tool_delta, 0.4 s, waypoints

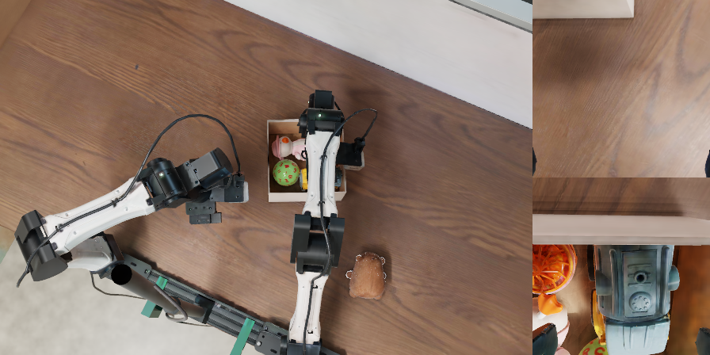R 130 1335 363, 11 99 -12, 1 -12 -99, 74. L -111 1234 281, 29 94 15, 4 14 -99, 90. Camera 1428, 0 97 25, 100 0 0

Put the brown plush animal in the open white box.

R514535438511501480517 L500500500500500499501
